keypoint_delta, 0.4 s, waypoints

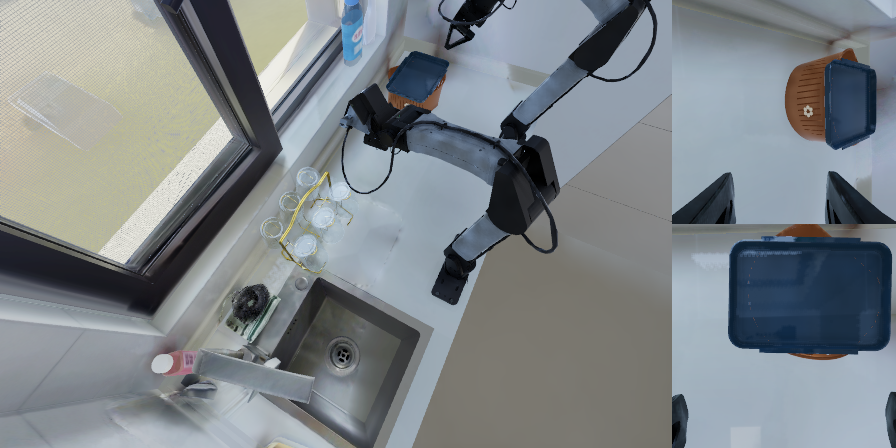R 284 525 797, -37 91 21, 51 1 86, 98. L 75 612 580, 6 62 78, 37 -74 56, 45. Camera 818, -7 91 42, 100 8 0

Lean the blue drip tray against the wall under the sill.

L521622632553402507591422550
